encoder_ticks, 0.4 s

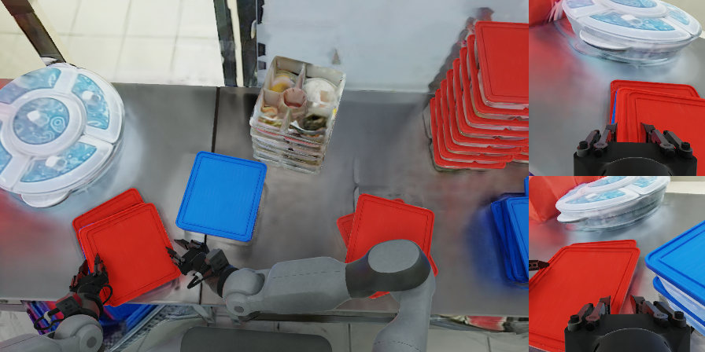R joints 10 74 -88 97 95 8 30, 432 238 51, 44 72 -54, 76 -62 -20, 30. L joints -20 -2 108 -120 -100 -35 -44, 378 445 50, 74 31 -60, 50 -85 18, 35. Camera 117 -35 1261, 41 3 -91, 7 -100 0
2156,2893,1047,3155,3128,2138,2390,30,1822,2022,3273,680,912,1653,1544,35

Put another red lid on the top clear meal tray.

2123,2913,1067,3141,3110,2124,2406,29,1832,1975,3276,684,903,1624,1514,34
